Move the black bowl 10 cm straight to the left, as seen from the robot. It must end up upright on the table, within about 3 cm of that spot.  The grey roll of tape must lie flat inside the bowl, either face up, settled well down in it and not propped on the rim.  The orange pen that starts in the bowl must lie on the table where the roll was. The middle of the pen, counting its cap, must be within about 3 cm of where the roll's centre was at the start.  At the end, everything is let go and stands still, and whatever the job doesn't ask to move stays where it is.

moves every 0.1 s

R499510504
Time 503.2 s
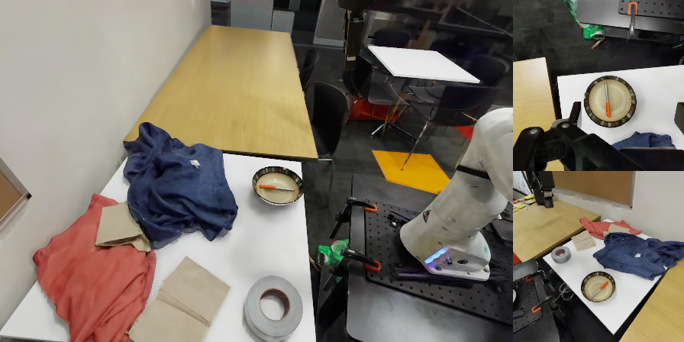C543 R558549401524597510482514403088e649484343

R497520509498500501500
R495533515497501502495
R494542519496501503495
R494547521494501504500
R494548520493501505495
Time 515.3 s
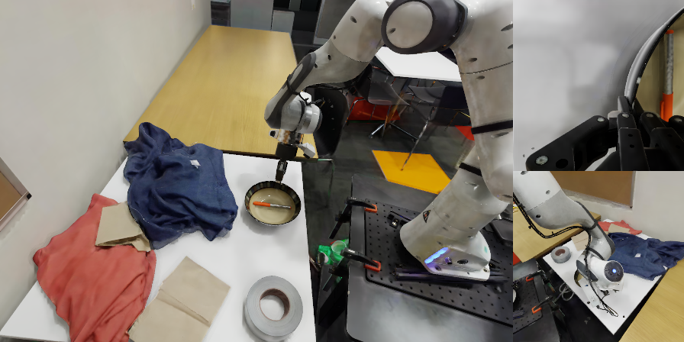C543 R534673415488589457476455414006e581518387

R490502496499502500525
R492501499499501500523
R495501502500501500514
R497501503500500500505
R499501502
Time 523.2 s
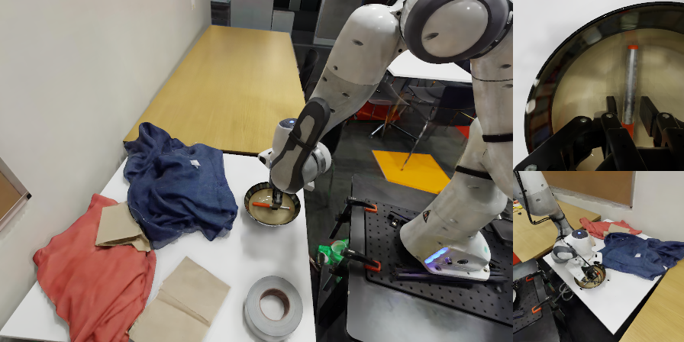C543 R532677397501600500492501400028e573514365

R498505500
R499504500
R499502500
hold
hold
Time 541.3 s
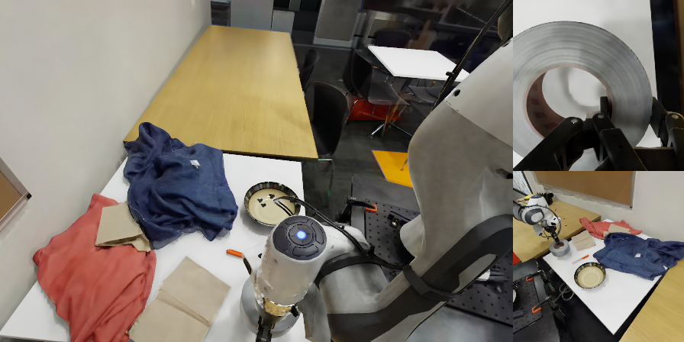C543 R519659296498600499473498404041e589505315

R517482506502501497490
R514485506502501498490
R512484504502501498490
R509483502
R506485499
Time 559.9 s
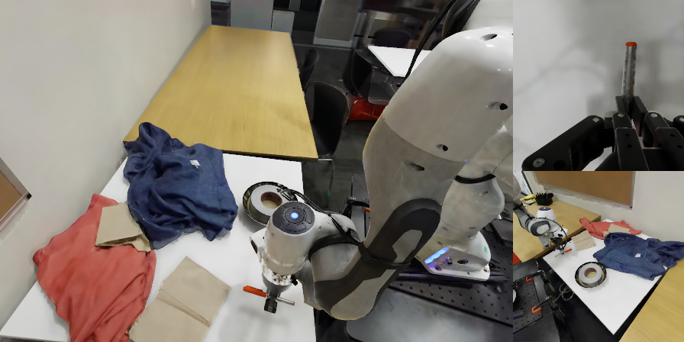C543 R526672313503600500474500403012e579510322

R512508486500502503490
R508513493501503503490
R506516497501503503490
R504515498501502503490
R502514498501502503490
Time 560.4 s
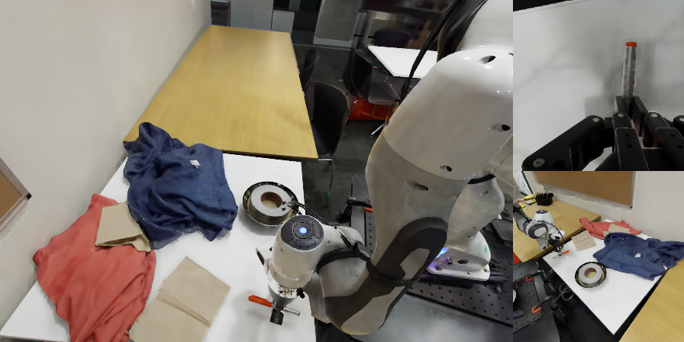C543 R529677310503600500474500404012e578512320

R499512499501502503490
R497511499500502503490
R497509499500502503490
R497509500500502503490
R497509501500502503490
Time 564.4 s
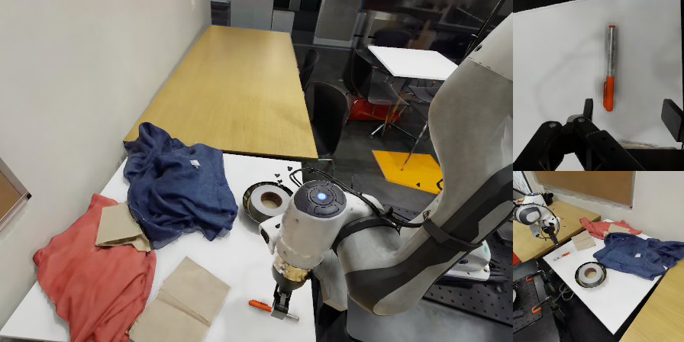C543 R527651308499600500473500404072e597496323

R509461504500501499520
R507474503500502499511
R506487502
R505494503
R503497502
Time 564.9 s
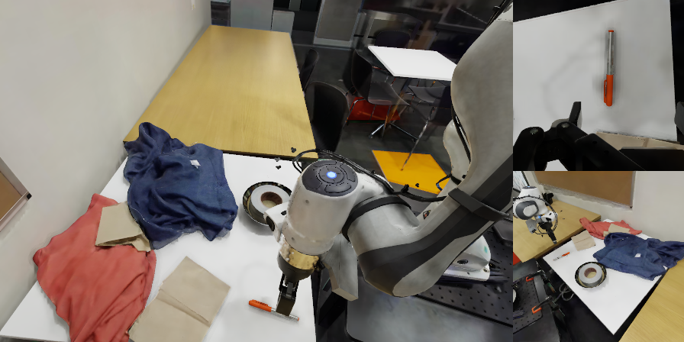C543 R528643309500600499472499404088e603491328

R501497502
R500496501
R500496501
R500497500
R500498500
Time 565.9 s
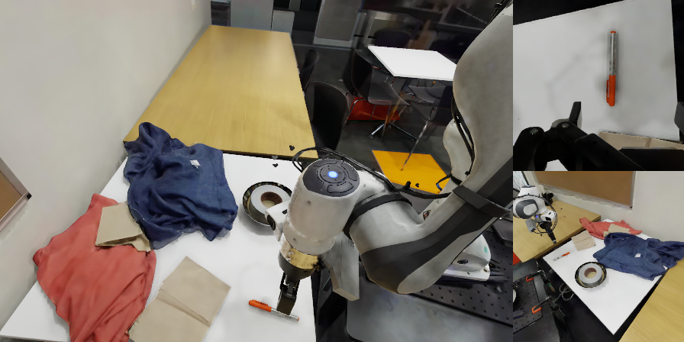C543 R529642309500600500471500404088e604491329

hold
hold
hold
hold
hold
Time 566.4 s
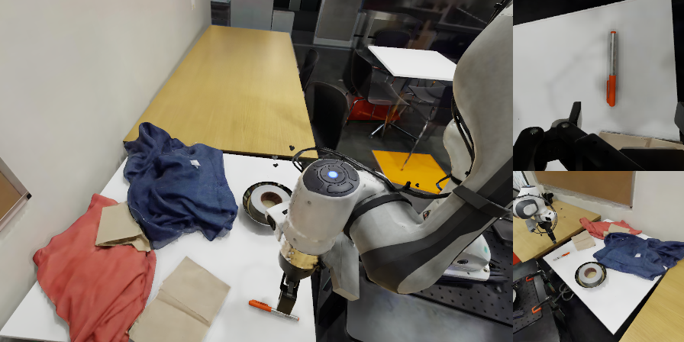C543 R529642309500600500471500404088e604491329

hold
hold
hold
hold
hold
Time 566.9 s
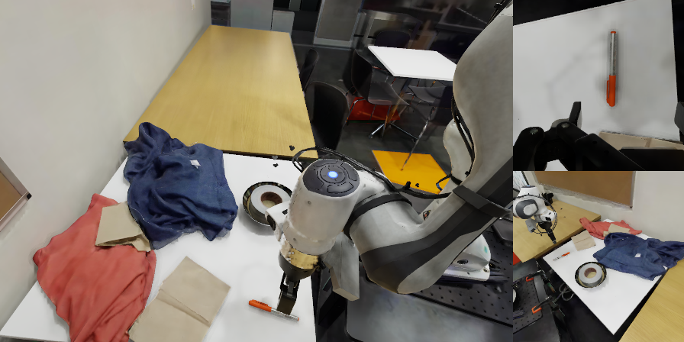C543 R529642309500600500471500404088e604491329

done
